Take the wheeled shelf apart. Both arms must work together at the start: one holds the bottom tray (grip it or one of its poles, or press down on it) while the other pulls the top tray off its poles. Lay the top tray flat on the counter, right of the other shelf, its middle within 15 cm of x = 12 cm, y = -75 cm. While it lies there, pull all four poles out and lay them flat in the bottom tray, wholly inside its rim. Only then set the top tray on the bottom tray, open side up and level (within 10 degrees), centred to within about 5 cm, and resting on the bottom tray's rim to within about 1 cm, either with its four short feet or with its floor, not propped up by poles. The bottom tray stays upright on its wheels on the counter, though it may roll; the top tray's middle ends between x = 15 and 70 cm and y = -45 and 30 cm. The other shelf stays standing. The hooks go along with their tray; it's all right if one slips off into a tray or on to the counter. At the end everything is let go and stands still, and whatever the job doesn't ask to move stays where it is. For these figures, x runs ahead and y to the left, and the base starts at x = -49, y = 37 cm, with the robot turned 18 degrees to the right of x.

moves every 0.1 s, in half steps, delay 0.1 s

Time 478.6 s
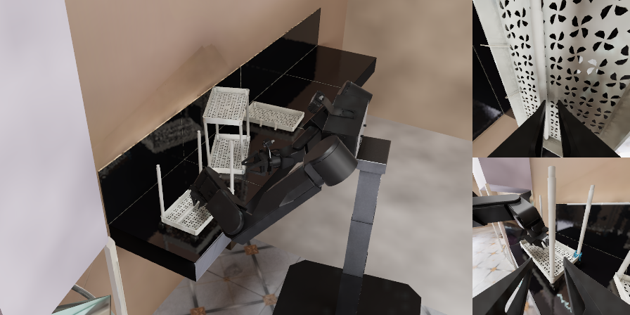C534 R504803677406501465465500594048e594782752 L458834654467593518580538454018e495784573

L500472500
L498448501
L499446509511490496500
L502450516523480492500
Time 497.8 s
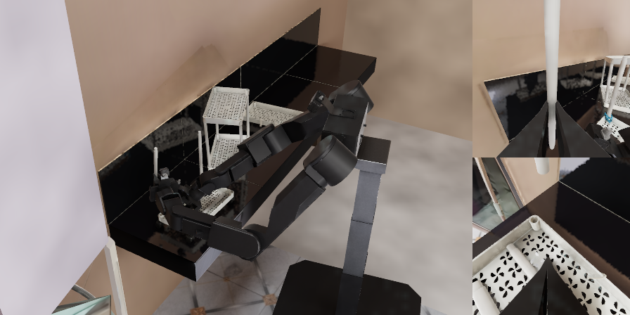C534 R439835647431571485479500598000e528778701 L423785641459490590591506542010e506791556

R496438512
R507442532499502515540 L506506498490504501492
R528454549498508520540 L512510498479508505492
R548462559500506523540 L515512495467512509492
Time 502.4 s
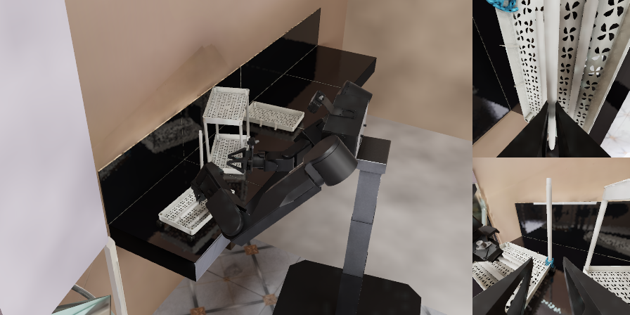C534 R488804691400501509509500600047e585795739 L460827652467592522576540449010e494782569

L508556487
L508542487
L509524490
L507510495
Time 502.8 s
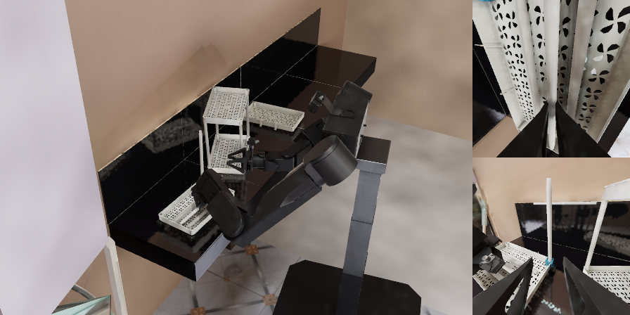C534 R488804691400501509509500600047e585795739 L461833651468592521576538448010e495783569

L505508496
L505508496499500498514
L505508496499500498510
L505508496499500498508
L505508496
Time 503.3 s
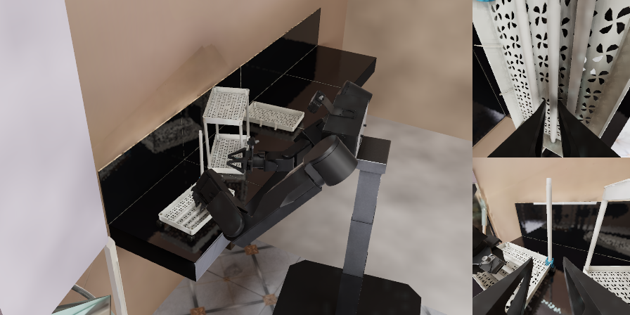C534 R488804691400501509509500600047e585795739 L461834651468592521576538448018e495783569

L503506497
hold
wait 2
L497474499
L497446499
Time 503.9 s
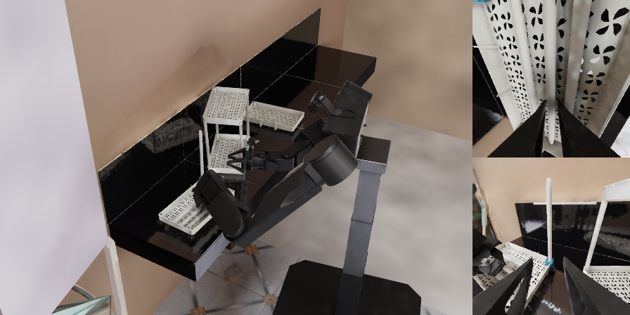C534 R488804691400501509509500600047e585795739 L462834651469593520577537448018e496783569

L493440517514492493500
L483442531526482491500
R477500502 L483462531529476486500
R454500501 L490480531529476481500
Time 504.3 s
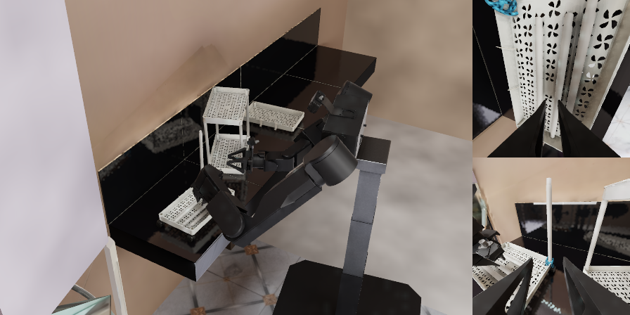C534 R488804691400502508508500600047e584795739 L461826654474593527584536460018e496784569

R433498502 L496492536531476479500
R422500502 L500498536531476479500
R423506498 L498494537531476479500
R424508501500504500500 L494492538529476479500
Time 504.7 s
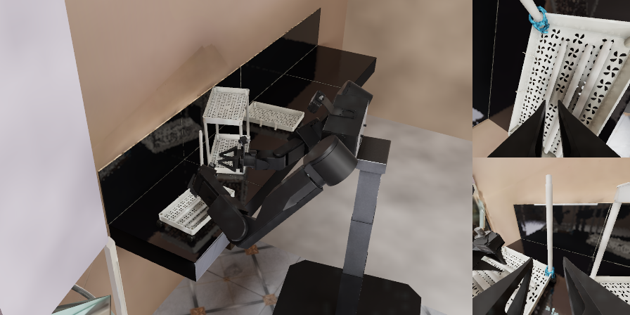C534 R478803692400501508508500600047e578794738 L461826659480589540593531479018e498787569

R423506504502506499489 L492496539529478479482
R423504499500504500489 L495500540530478477482
R428504500500502500493e455506469 L491506539530476477494
R434506504e462506471 L489510540530476477500
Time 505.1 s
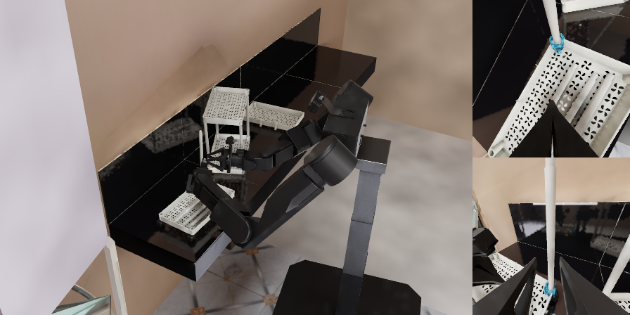C534 R464803692400500508508500600036e570794734 L459826667484581556598518502000e502793572

R457508505 L491512541528476477500
R476504498 L489514542528474477500
R490504495 L499526539522482484500
R491504493 L508540533513490489500
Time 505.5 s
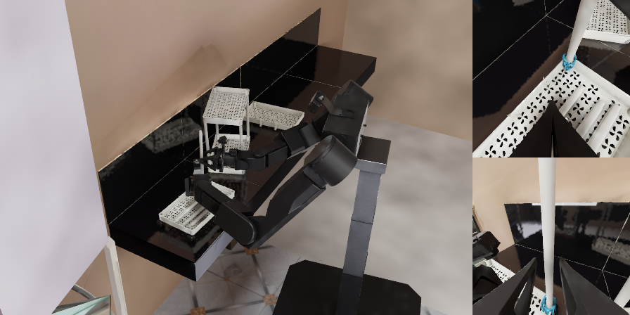C534 R460803694400500510510499600036e567794732 L457830675485572568598503518000e506797577

R491504493499500498486 L506536517504496494500
R491504493499500498486 L503526508
R491500493498500501470 L506530494497498497500
R494500494498500501479 L516546486491498493500
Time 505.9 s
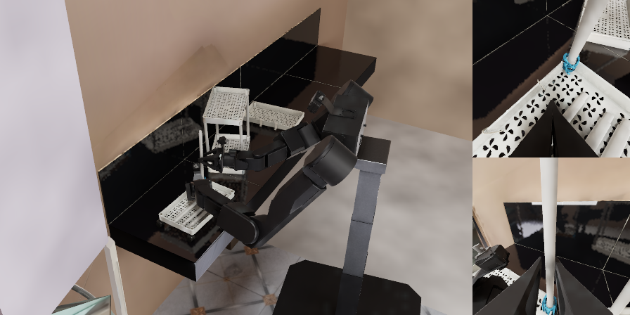C534 R459804694401501511511499599010e566794732 L457835676485570569598501521000e508799579

R499502490500498500491 L526564478488500489500
R499500492500498500491 L534580471485500486500
R499502492500498500491 L537590468482500485500
R499500492 L540598463481500483500
R499500492 L544602461481500483500
R499500492 L544606461479498482500
R497494492499494503491 L546606463481500481500
R495488493499492503491 L545606461481500481500
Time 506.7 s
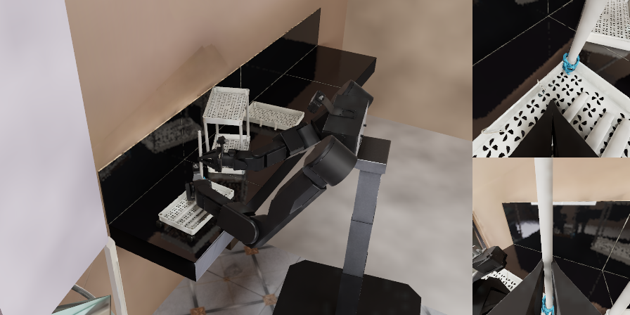C534 R458804694401500510510499599010e566794732 L457835676484570569598501522000e508799579

R494476496499490504491 L545606461479500482500
R493462498500488506491 L548604462479500482500
R493454498499492509491 L548604462479500482500
R494442500500494513491 L548604462479500484500
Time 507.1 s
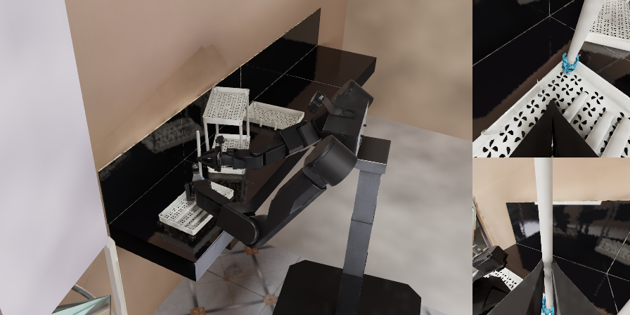C534 R457804694400502506506500600010e566793733 L457835676484570569598500522000e508799579

R493436498498496513491 L549604464481502483500
R493428498499496515491 L549604464481502481500
R493420498498496518491 L549604466481502481500
R492414496498496520491 L549604464479500482500
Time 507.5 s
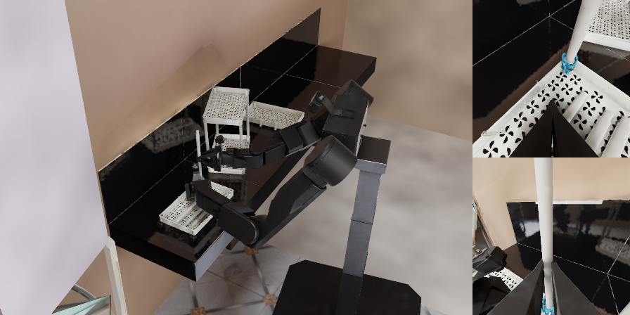C534 R457804694400502505505500600010e566793733 L457835676484570570598500522000e508799579

R492412496498496520491 L548606462479500482500
R492406496499496522491 L549606464479500482500
R492400496499496522491 L549604464479500482500
R492396496498496524491 L548606462479500482500
R492392496498496524491 L548606462479502482500
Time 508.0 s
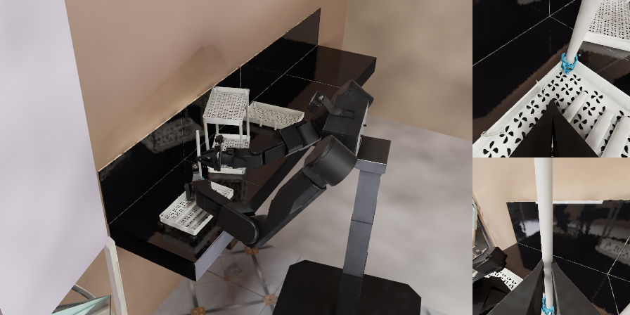C534 R457803694400502505505500600010e566792733 L457835676484570569597500522000e508799579

R492392496498496524491 L548606462479502482500
R492392496498496524491 L548606462479500482500
R494394496498496524491 L548606462479500482500
R494394496498496524491 L548606462479500482500
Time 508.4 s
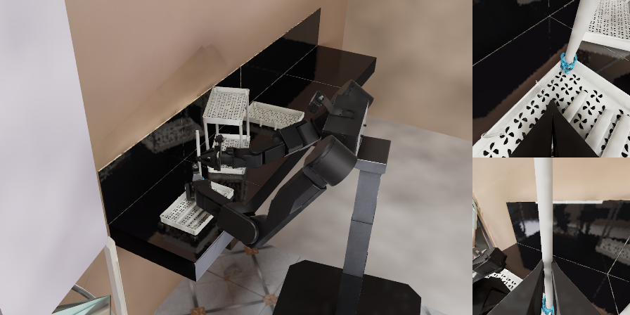C534 R456802694400501505505500600010e565792734 L457835676484570569598500522000e508799579

R500500500500500500491 L500500500500500500500 B500500500
R500500500500500500491 L500500500500500500500
R506532498 L501506496
R501512504 L503506497
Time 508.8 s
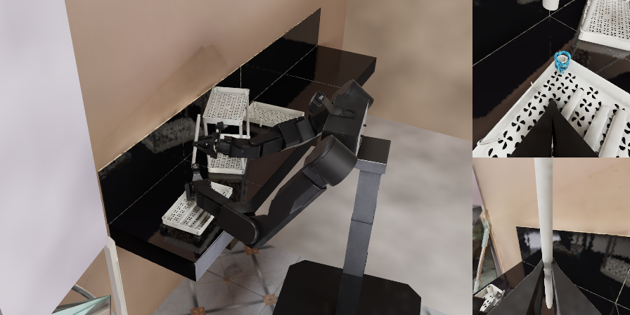C534 R454782691401485501500502600010e562789735 L457835676484570569598501522000e508799579

R500528506500502494491 L503506497
R502548506500502489491 L501506497
R503548508500504489491 L503506497
R503548508500504489491 L503506497
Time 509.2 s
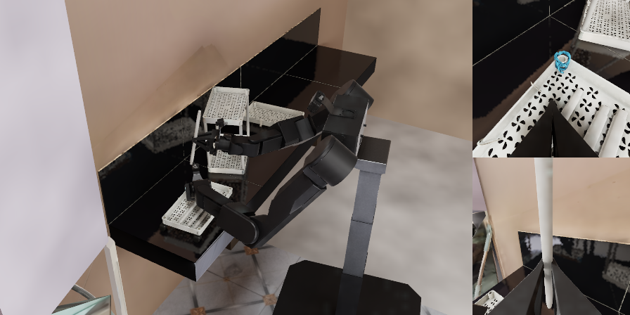C534 R454779691401483500500502600010e562788735 L457835676484570569598501522000e508799579

R502542506501502491491 L501506497
R503538503500502494491 L501506497
R502532506500502494491 L501506497
R499518504 L501506497
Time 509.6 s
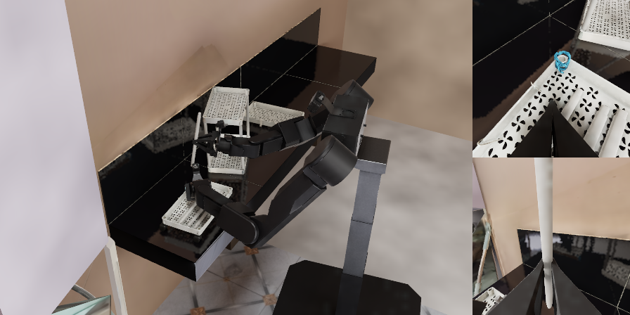C534 R454783691401486501501502600010e562789735 L457835676484570569598501522000e508798579

L501506497
L501506497
L501506497
L497506499
L492504503497502499500
R500506500508496493491 L489500504
R501512496516492486491 L484496503499502498500
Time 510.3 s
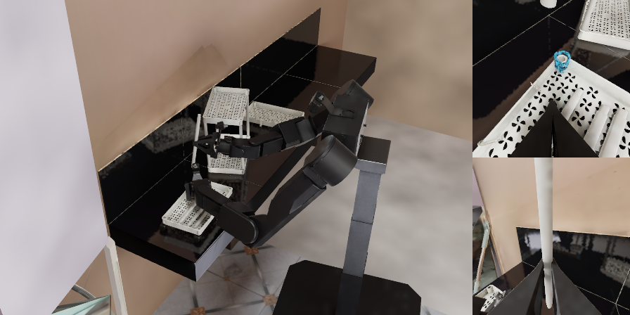C534 R454785691401489500500501600010e562788736 L456835676484571569598501521000e507798579

R503510497523488481491 L490468501
R502498512528488482491 L492438501
R503490516522492490491 L491434503
R505492502519490489491 L493426486511498507540
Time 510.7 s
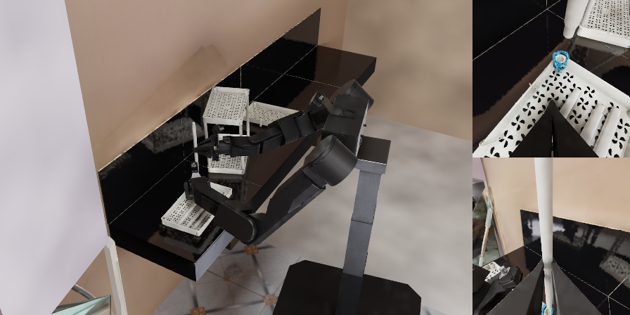C534 R454790691400504493492487599010e561782740 L458831676488574567598498519000e506797578

R507502489523484481491 L493432456510494505540
R506498492529484481491 L493442431511494507540
R504494499530486483491 L500466422508494506532
R504502488529484481491 L502472423508494506519
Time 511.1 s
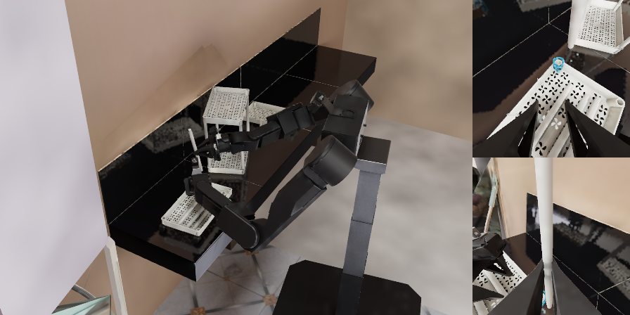C534 R454794688403520486481475595010e559775743 L458824668486571569598499521046e508798571

R502506482529484479491 L504466427510496505509
R500506481531486479491 L502464427510496505500
R495506480531486480491 L499466424509494507500
R494512470529486481491e464472487 L503468425508494506500
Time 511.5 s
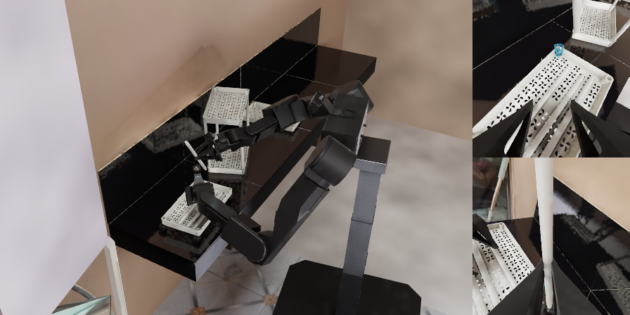C534 R456798683412543481462460583010e553767744 L460822652483568571597499524059e514800557

R490520465529488479491e459478479 L506468426508494506500
R488526453526488478491 L503466425509494507500
R486524454526488478491 L503466425508496506500
R484526461526490476491 L502468423506496506500
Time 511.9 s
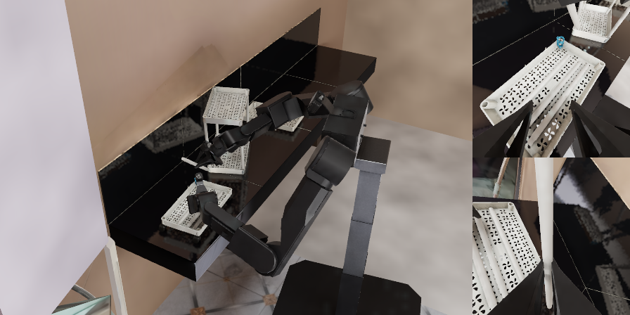C534 R455804677421559484450453572010e546762740 L463820640482566573597498526059e520799546

R486532460527490475491 L501468423507494508500e536490441
R486536460527490475491 L505468424508494506500e541488441
R486536460527492474491 L506468426508494506500
R485536469527494474491 L502468423507496508500
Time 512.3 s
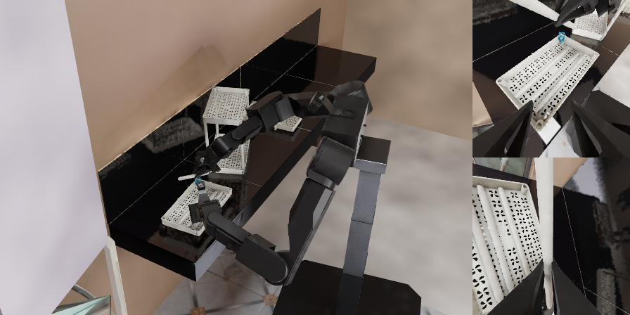C534 R454814668438578493433452557010e534758730 L466817624479563575596498529059e528796533

R482534474527496474491 L502466423506496506500
R483534481527498474491 L502470423506494504500
R481534481527498474491 L506470426506494506500
R481534483527498474491 L505470424506496506500
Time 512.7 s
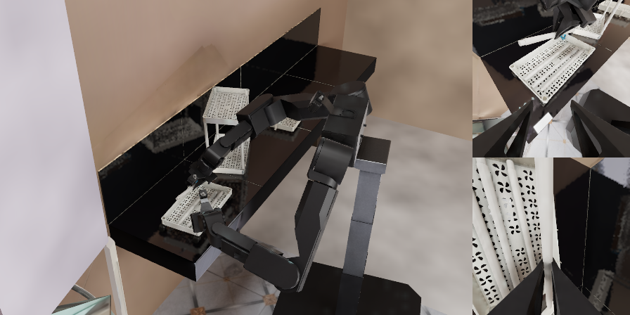C534 R454821664453588504423457547010e525755718 L467815612476560576595498531059e534792524

R480532486527500474491e461494412 L505470424506496506500
R483516495516502486491e479498446 L495474451503496508500
R487502500503504497491 L500476458504496505500
R496498508 L503472461506498506500
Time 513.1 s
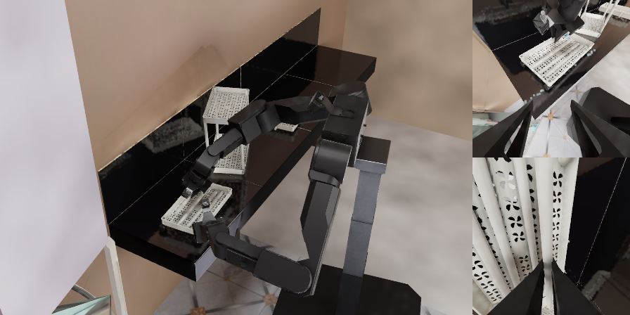C534 R452827660466593516416462539010e519754705 L469813600474558577594498533059e541786515

R497498510 L502476451504496505500
R496498508 L496476470502498506500
R498498505 L497478478502498506500
R498498505 L496478476504498505500
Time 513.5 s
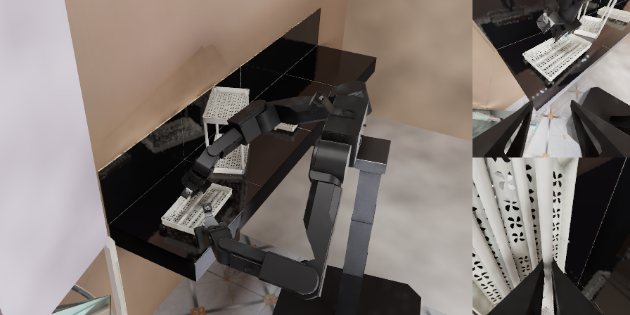C534 R451827660466593516416463540010e519754705 L471812593473557578594498534059e545783511

R499496504 L496478472
R498496505 L494478477
R497496503 L493480479504498505500
R498498505 L493482479504496505500
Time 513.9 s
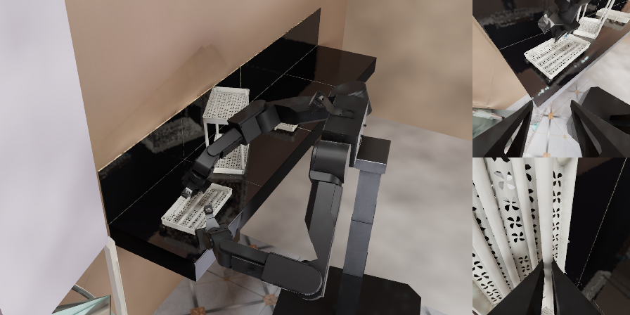C534 R451827660466593516416463540010e519754705 L472810590473555579594499534059e547781509

R499498504 L492484477
R499500504 L495482479
L492482484
L490482491
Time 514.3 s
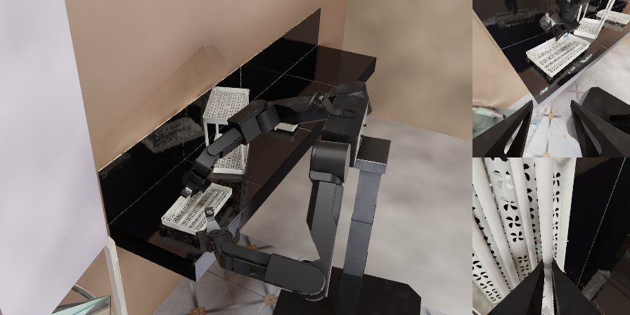C534 R451827660466593516416463540010e519753705 L472810587472555579594499535059e548781508

L490484495
L490484495
L490484495
L490484495
L492486496
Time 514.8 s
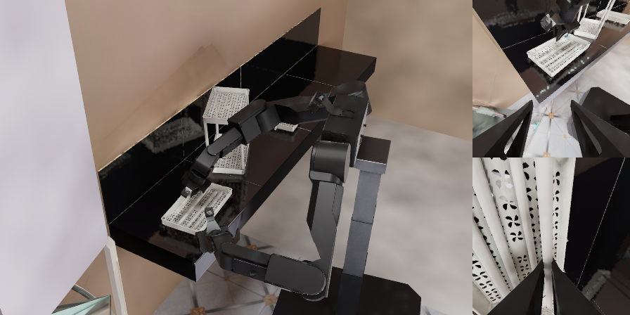C534 R451827661466593516416463540010e519753705 L472809587471554579594499535059e548780508

L495490498
L497494499
L498496501
hold
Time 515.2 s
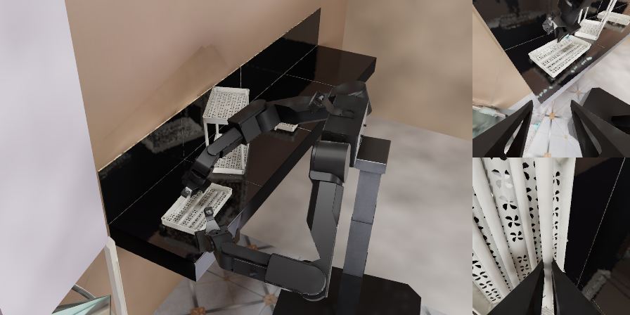C534 R451827661466593516416463540010e519753705 L471809586470554579593500536059e548780508

hold
R484516502
R470534504
R473548507
R491556486
R505542477
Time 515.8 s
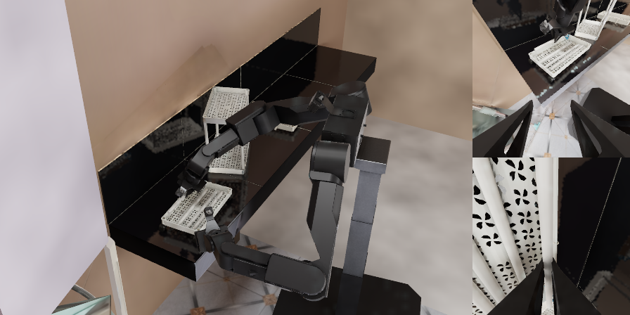C534 R445830665465592517418461542010e518754702 L471809586470554579593500535059e548780508

R514534478502498495491
R512522479
R509516478
R510516473499496498514
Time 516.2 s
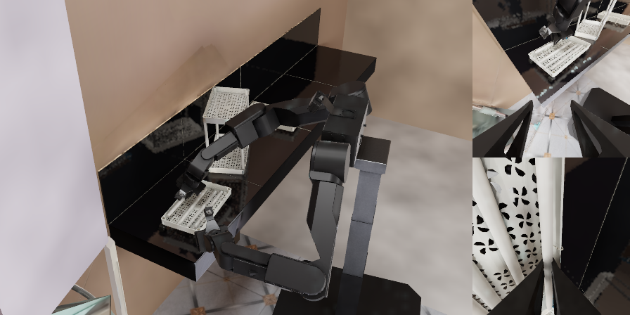C534 R445833665466592518418462542010e517755700 L471809586470554579593500535059e548780508

R510516473499496498509
R510514480499496498508
R505508490
R502504499
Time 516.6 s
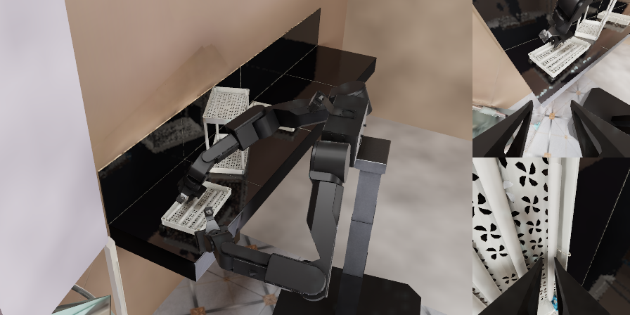C534 R446835662466593517417462541018e517756698 L471809586470554579593500535059e548780508

hold
hold
hold
R500476500
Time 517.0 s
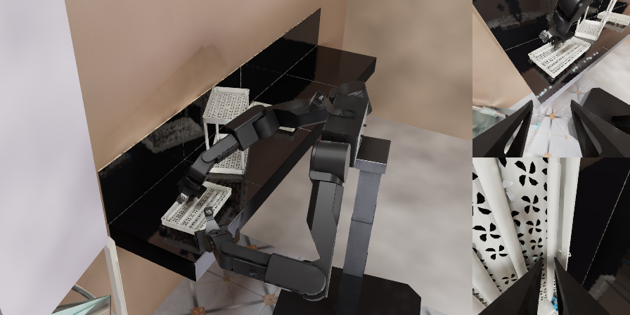C534 R446835662466593517417462540018e517756699 L471809586470554579593500535059e548780508

R499448503
R506416504496502501500
R510392511492504507500
R528414532487510511500e532490599
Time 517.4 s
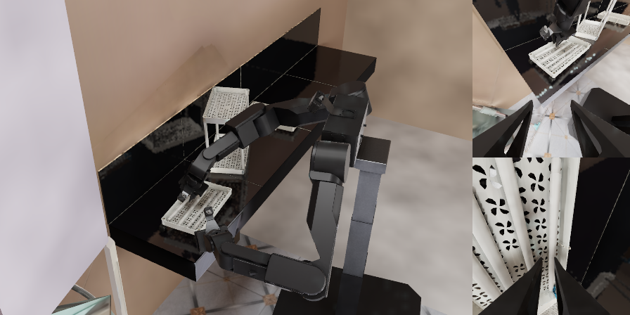C534 R449826661468593517417464543018e519755704 L471808586470554579593500536059e548780508

R551450537484514510500e546514602
R570476531481514507500
R580490523480512505500
R574482523481512507500
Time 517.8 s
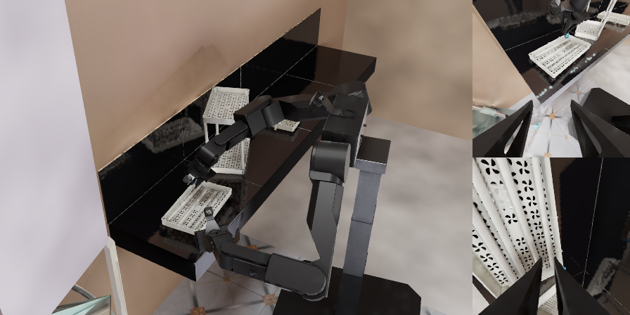C534 R459820669465593512426465557018e527756720 L471808586470554579593500536059e548780508

R571476526481514507500
R570476531481514507500
R572478530481514507500e559504571
R573480534484514508500e559498566
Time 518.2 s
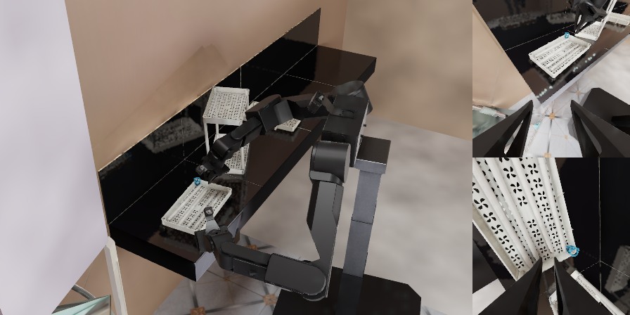C534 R472817674463593506436470570018e537761733 L471808586470554579593500536059e548780508

R573478534486514507500
R576480530483514506500
R578482530483514506500
R573476534484516508500
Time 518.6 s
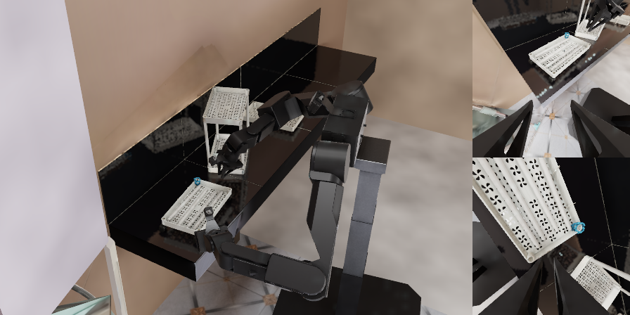C534 R485816681461592502446475580018e549763743 L471808586470554579593500536059e548780508

R571474532482516508500
R573476532482514508500e572492549
R573476534484516508500e573490546
R576476535485516505500
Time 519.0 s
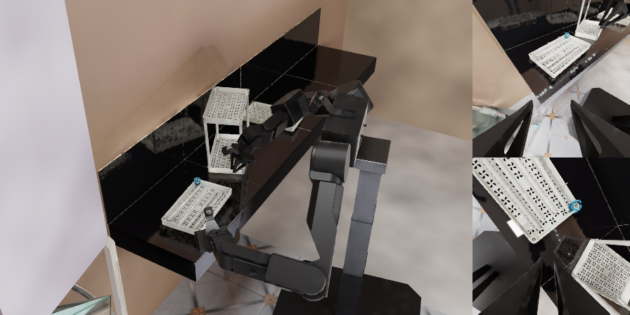C534 R495813686456590497457481588018e561764750 L471808586470554579593500536059e548780508

R578482528483514506500
R573480534485516505500
R571476541485516505500
R568476542487516507500
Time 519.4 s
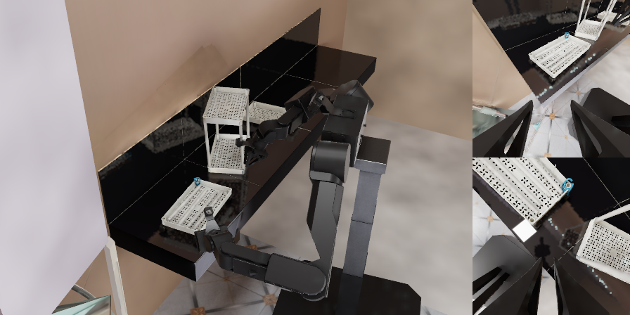C534 R508812693452588494469490594018e575764757 L471808586470554579593500536059e548780508

R568480548489516504500
R563482548489514504516
R558480556491514505516
R553482562494514502510
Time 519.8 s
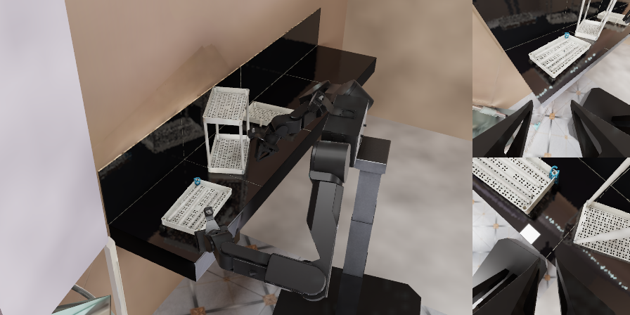C534 R519811701449586492480498598028e592760762 L471808586470554579593500536059e548780508

R548482566496514501500
R543484568497512503500
R542486570499512503500e581440508
R537490576502512499500e572440505
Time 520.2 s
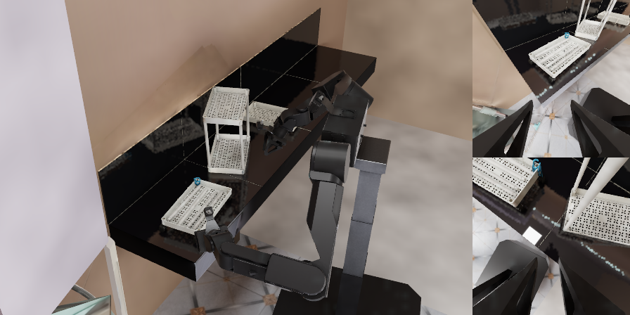C534 R529809714447585492489502599033e609748766 L471808586470554579593500536059e548780508

R530494579502512499500
R525494589506514498500
R525496595505514496500
R525498591505514496500
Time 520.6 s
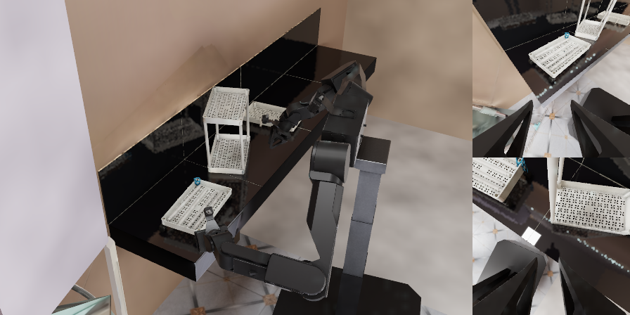C534 R534809724448585493493504600033e618739766 L471808586470554579593500535059e548780508

R525498595508514497500
R527496590506514498500
R528496592506514498500
R528496592506514498500
